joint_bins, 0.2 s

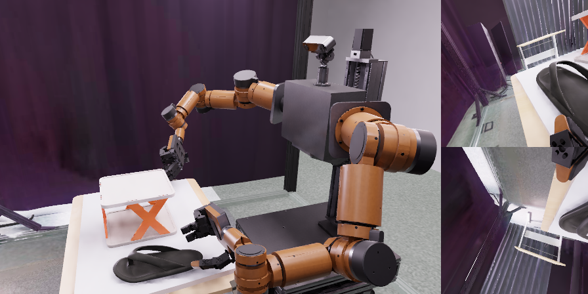R joints 163 -25 -10 83 -158 -31 -15, 688 -348 72, 80 -28 -53, -49 -82 -30, 115, tips -95 -58 161, -151 -178 143, -128 -201 141, -37 -90 43, -19 -109 35. L joints -100 -62 -109 72 -103 -91 -19, 678 291 65, 85 2 -53, 20 -93 30, 115, tips -95 59 160, -151 180 143, -127 202 141, -37 90 43, -18 109 36. Torso joints 333. Base. Camera 859 1120 729, -30 -89 -34, -95 32 0

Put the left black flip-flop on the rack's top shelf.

128 127 130 133 130 134 126 194 128 128 128 128 128 128 128 128 128 128 128 128 128 128 128 128 128 128 128 128 128 128 193 128 128 128 128 128 128 128 128 128 128 128 128 128 128 128 128 128 128 128
